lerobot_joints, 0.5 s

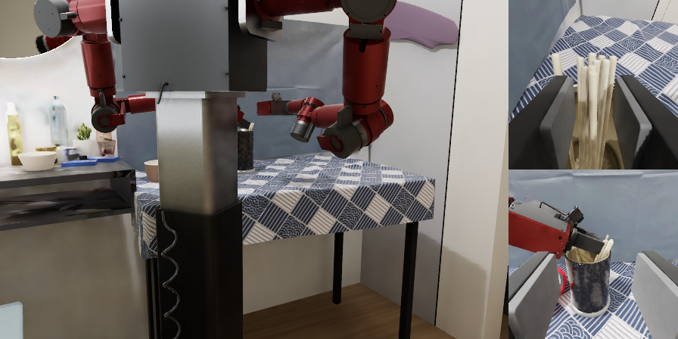R joints 124 -98 29 61 -32 -1 -121, 477 37 245, 58 81 -9, 81 -58 -2, 45. L joints -104 -82 140 -94 14 40 -35, 591 190 184, 78 -43 -46, -48 -88 0, 23. Camera -817 -560 295, 88 44 -18, 45 -89 0
{"right_j1.pos": 124.4, "right_j2.pos": -98.0, "right_j3.pos": 29.0, "right_j4.pos": 60.8, "right_j5.pos": -32.3, "right_j6.pos": -1.4, "right_j7.pos": -120.6, "right_grip.pos": 57, "left_j1.pos": -104.4, "left_j2.pos": -81.7, "left_j3.pos": 139.7, "left_j4.pos": -93.6, "left_j5.pos": 14.5, "left_j6.pos": 39.6, "left_j7.pos": -35.0, "left_grip.pos": 29}

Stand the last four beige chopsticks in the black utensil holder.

{"right_j1.pos": 124.4, "right_j2.pos": -98.0, "right_j3.pos": 29.0, "right_j4.pos": 60.8, "right_j5.pos": -32.3, "right_j6.pos": -1.4, "right_j7.pos": -120.6, "right_grip.pos": 55, "left_j1.pos": -106.7, "left_j2.pos": -77.3, "left_j3.pos": 142.0, "left_j4.pos": -107.3, "left_j5.pos": 10.3, "left_j6.pos": 51.6, "left_j7.pos": -35.1, "left_grip.pos": 51}
